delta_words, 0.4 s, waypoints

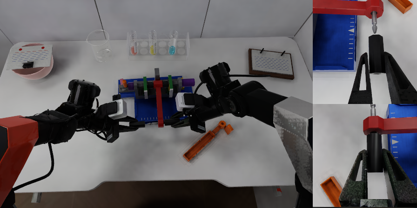R 54 602 250, -75 65 -5, -8 -2 100, 17. L -67 606 241, 86 50 8, 9 2 -100, 18. Camera 696, 0 89 46, 100 0 0

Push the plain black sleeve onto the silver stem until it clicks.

R left 3 down 1 tipaway 0 close 14 L right 0 close 14
